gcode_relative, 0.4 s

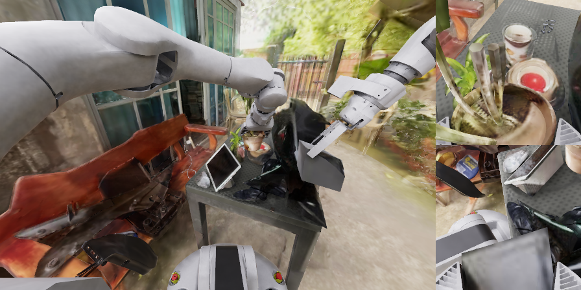R 213 -277 302, 13 50 -85, 84 -52 -17, 94. L 453 -139 253, 71 -5 -70, -7 -100 0, 107. Base. Camera -239 23 548, 89 1 -45, 0 -100 -2

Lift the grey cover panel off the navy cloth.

T1 G91 G1 X-7.3 Y-1.1 Z-1.9 A0.6 B0.8 C2.0 S82.9
T2 G91 G1 X2.1 Y-8.2 Z-2.9 A0.0 B0.0 C0.0 S95.8
